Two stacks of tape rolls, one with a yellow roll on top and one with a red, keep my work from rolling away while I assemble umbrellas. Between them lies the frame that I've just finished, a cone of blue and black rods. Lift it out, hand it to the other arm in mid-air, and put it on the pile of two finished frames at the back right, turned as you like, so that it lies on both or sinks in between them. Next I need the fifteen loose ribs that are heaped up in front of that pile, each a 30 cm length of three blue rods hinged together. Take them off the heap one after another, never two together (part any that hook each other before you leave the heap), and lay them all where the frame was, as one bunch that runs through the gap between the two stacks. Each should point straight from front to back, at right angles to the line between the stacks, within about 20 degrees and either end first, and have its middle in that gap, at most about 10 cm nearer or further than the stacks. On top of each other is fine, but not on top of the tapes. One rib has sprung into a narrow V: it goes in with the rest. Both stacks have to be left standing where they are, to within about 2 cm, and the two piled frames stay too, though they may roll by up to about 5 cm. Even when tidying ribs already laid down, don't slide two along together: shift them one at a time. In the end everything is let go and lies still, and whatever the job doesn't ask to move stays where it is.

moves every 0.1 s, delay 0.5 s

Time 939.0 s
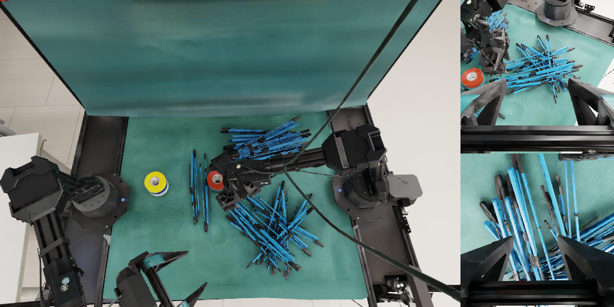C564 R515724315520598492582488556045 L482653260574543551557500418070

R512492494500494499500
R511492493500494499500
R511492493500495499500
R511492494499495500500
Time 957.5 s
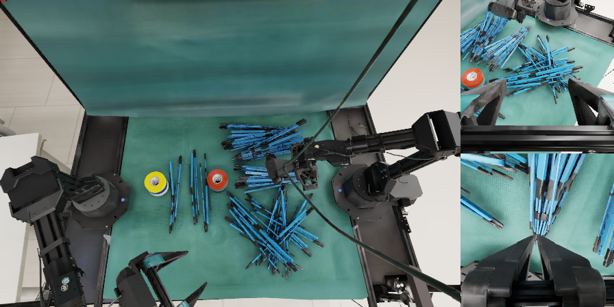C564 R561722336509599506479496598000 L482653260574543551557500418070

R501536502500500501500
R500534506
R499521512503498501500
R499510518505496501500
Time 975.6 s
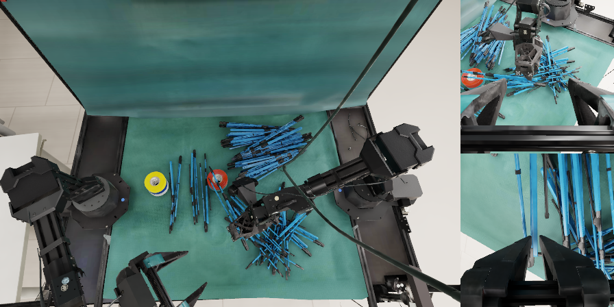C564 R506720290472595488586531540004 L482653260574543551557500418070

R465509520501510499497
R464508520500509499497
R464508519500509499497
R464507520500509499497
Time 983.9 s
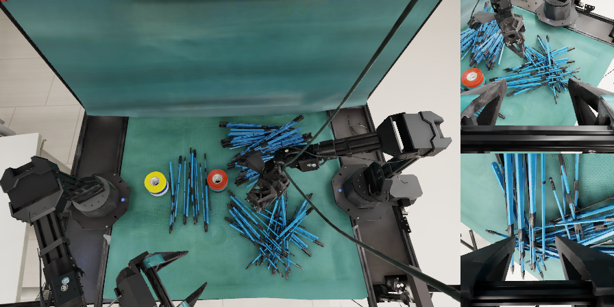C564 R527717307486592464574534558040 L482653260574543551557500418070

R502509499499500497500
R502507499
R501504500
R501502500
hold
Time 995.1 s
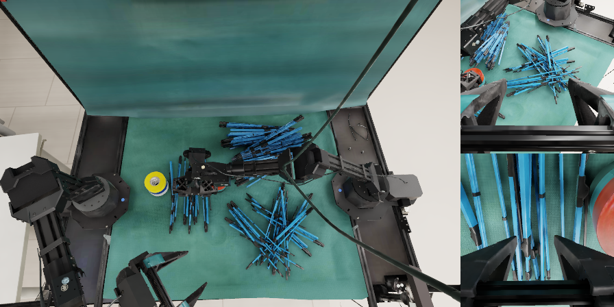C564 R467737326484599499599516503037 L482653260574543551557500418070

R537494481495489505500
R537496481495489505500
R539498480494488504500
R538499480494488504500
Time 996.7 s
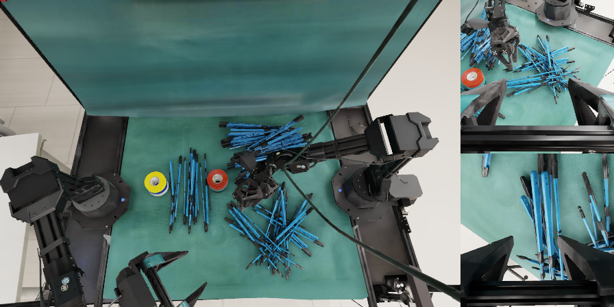C564 R515720307471588463579544543045 L482653260574543551557500418070

R515509494497497498500
R513508495498497498500
R513509495498498498500
R513509495498498498500
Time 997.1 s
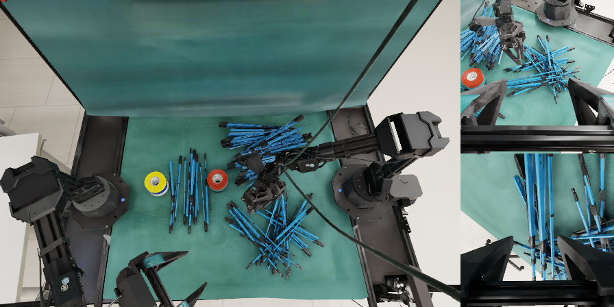C564 R521719304471586458575547547045 L482653260574543551557500418070

R512509496498498498500
R509509497498498498500
R507509498499499497500
R505509498499500497500
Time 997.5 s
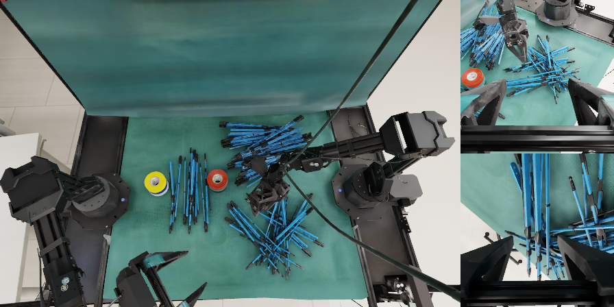C564 R524719303472585456573549548045 L482653260574543551557500418070

R505509499499500497500
R505509499499500497500
R505509499499500497500
R504508499
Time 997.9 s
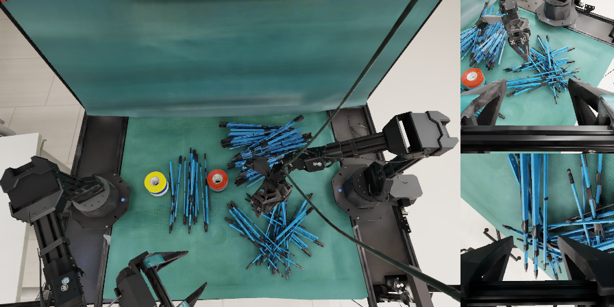C564 R526719302472584454572550549045 L482653260574543551557500418070

R503507499
R501505499
R501503500
hold
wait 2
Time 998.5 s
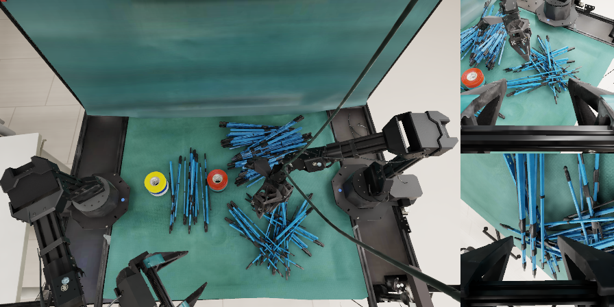C564 R527720302474585454573549548045 L482653260574543551557500418070

hold
hold
hold
hold
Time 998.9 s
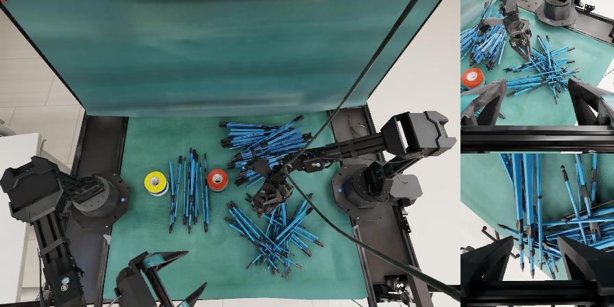C564 R527721302475585454573548548045 L482653260574543551557500418070

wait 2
R495512492
R492522486500500501500
R491525482
R495517486
R496514488
R496514489
R497513489
R497511490
R497508491
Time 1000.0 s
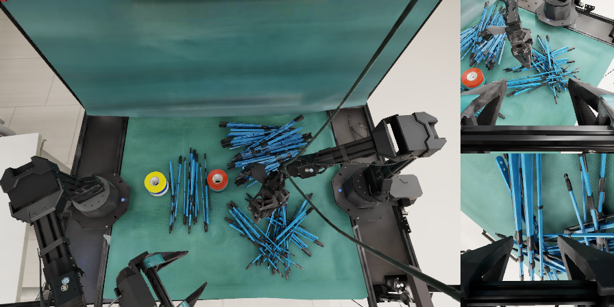C564 R524728298474585454573549548045 L482653260574543551557500418070

R497507492
R497505492
R496504492
R496504492
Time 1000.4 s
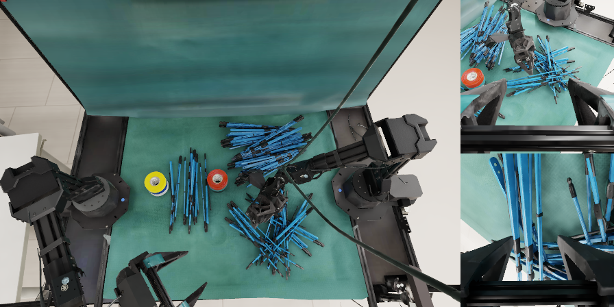C564 R523733296474585454573548548045 L482653260574543551557500418070

R496502493
R496498495
R496496495
R496496496
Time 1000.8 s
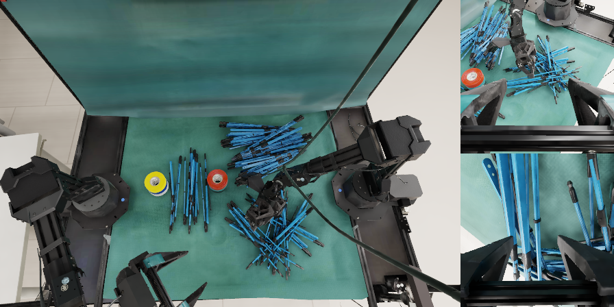C564 R523737295474585454574548548045 L482653260574543551557500418070

R497496496
R497496496
R498497497
R498497498
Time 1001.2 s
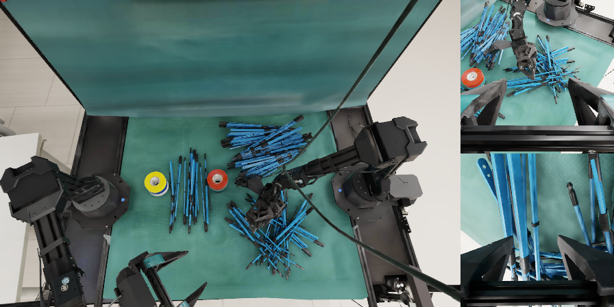C564 R523738294475585454574548548045 L482653260574543551557500418070

R498498499
R499498499
hold
hold
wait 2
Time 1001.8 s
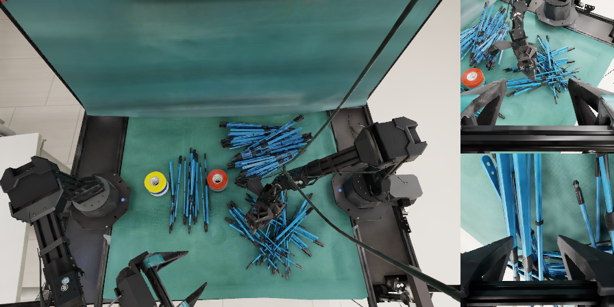C564 R522737293474585454573548548045 L482653260574543551557500418070

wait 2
R500499500499500501460
R500499501499500501460
R501500501500500500470
R501501501500500499481
R501501501500500500481
R501501501500500500481
R500490502
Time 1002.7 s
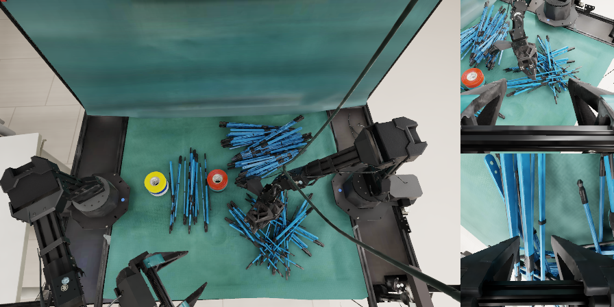C564 R522737292473584453572550548020 L482653260574543551557500418070

R501479502
R500472502503500504490
R497469502507500508490
R496470501512500511490
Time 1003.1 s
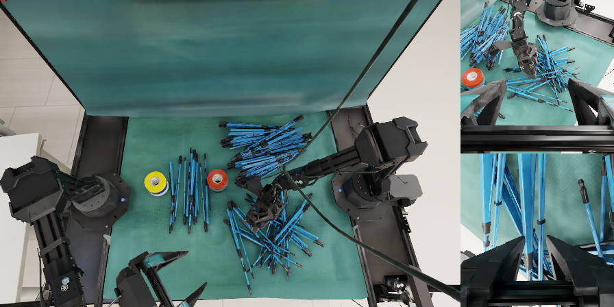C564 R522737292473584453572550548019 L482653260574543551557500418070

R498472498514499512490
R500484497510498508490
R502495499505498504490
R502502501
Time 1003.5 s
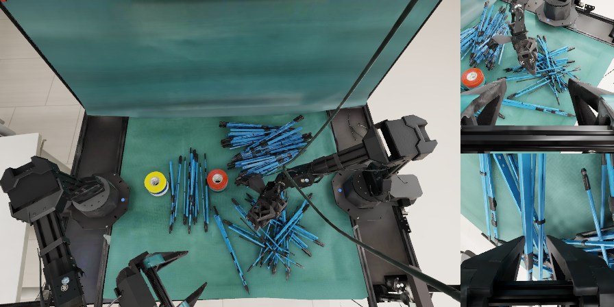C564 R522729294470585456571550549019 L482653260574543551557500418070

R501503500
R500502500
R500500500
hold
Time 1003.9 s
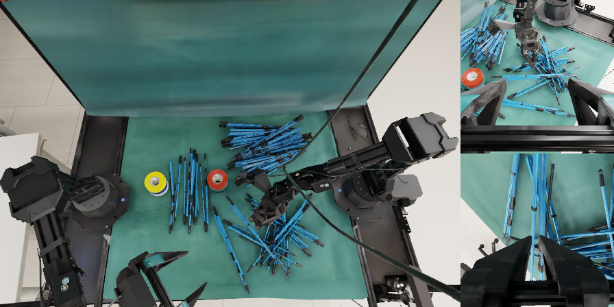C564 R521721293461585465565552556000 L482653260574543551557500418070

hold
hold
R503499505497500498515
R507499511494500495515
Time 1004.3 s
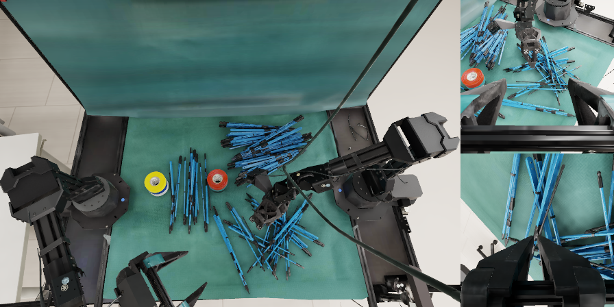C564 R521721294461585466565552556000 L482653260574543551557500418070

R505500511495501495511
R505501513495501495517
R506500510495500495516
R506500510495500495508
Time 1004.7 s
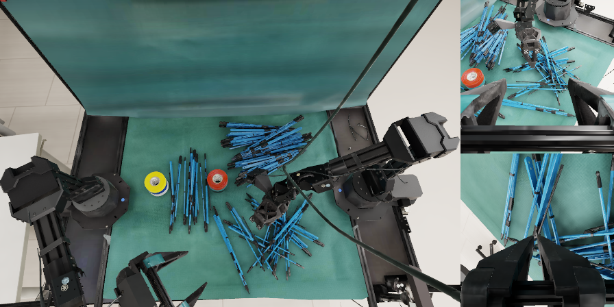C564 R522721293462586465565552556004 L482653260574543551557500418070

R503500509497501497500
R503500507497501497516
R503500507497500497516
R504500507497500497508
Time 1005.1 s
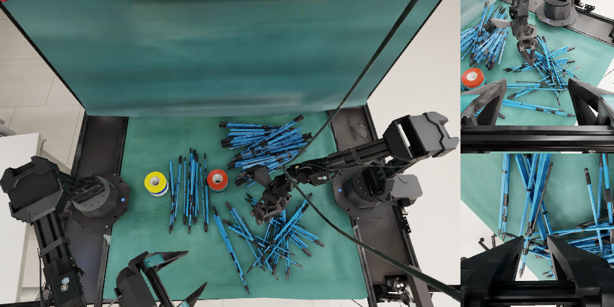C564 R524721297468586460568551553029 L482653260574543551557500418070

R503500509497500497500
R502500507497500497500
R501500505498500498500
R499500503
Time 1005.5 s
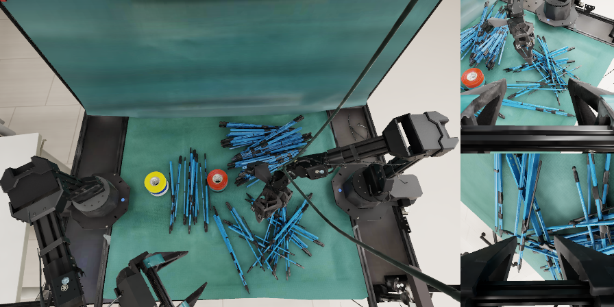C564 R526721299471585457571549551044 L482653260574543551557500418070

R498500502
R498500502
R498500502
R498501501
